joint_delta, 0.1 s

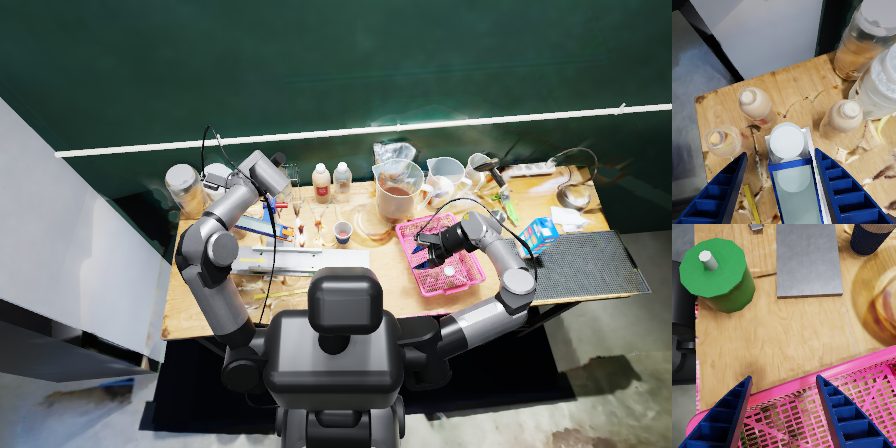R joints -59 -87 63 -81 47 -72 2, 366 -297 150, -2 59 -81, 100 -6 -6, 55. L joints 33 167 43 -77 113 94 -16, 438 348 390, 7 63 -77, 98 -18 -6, 59. Camera -181 -18 1344, 51 1 -86, -1 -100 -2

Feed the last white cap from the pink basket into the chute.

R485470508512524485489501 L500500500500500500500501
